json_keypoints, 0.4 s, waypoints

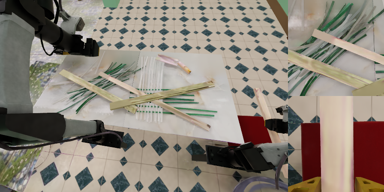R 215 -578 -53, 48 1 -88, 7 -100 3, 29. L 277 361 315, 49 3 -87, 2 -100 -2, 94. Camera -55 36 619, 46 14 -88, 16 -98 -7
{"right": {"points": [158.3, -579.0, 53.1, 213.6, -553.5, -53.2, 217.0, -602.6, -51.8]}, "left": {"points": [218.6, 358.4, 419.3, 278.4, 304.5, 313.6, 276.4, 418.5, 315.8]}}

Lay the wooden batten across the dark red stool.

{"right": {"points": [156.0, -535.7, -78.5, 209.0, -519.4, -185.3, 210.6, -539.4, -185.7]}, "left": {"points": [218.6, 358.4, 419.4, 278.4, 304.5, 313.7, 276.4, 418.5, 316.0]}}
